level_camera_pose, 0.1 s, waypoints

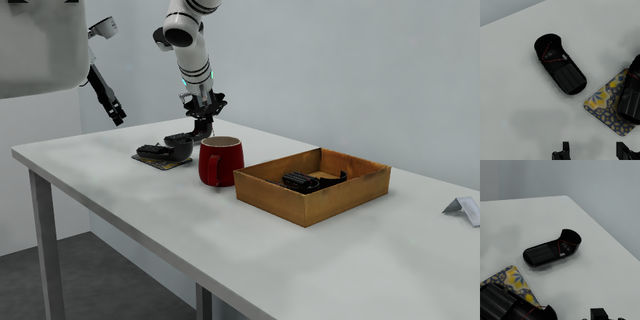R -68 258 1168, 8 67 74, 96 -26 13, 0. L -292 278 1279, 47 88 4, 9 0 -100, 62. Camera 362, 0 29 96, 100 0 0
R483564542508567574596474513000 L427569570547588504509500400062

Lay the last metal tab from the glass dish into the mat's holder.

R474564544495565576589468533000 L427570570547588504509500400062
